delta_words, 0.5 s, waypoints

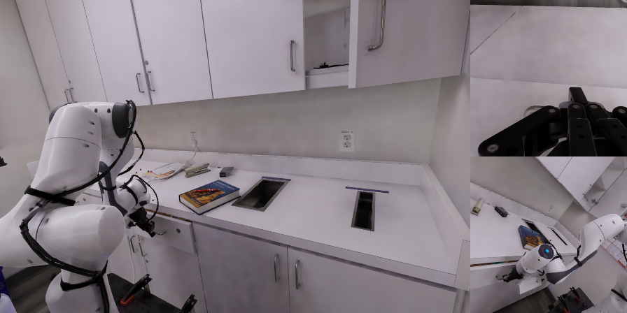R -473 623 973, 26 95 16, -83 14 53, 0. Camera 492, -3 27 96, 99 10 0

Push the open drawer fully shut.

R right 12 down 10 away 27 tipnear 1 tipright 1 close 1
